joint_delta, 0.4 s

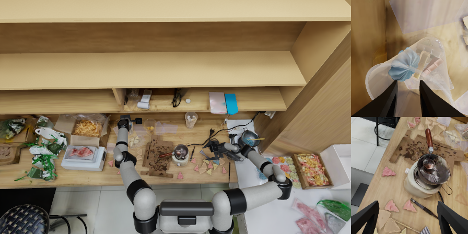R joints -64 68 -83 -92 35 -35 -55, 372 -149 217, -7 81 -58, 95 22 20, 69. L joints -54 23 -35 -32 -36 2 -50, 632 378 115, 36 12 -92, -92 -12 -37, 26. Camera -114 45 1346, 55 -1 -83, 0 -100 1

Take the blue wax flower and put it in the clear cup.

R500500500500500500500501 L353582079416895583641515
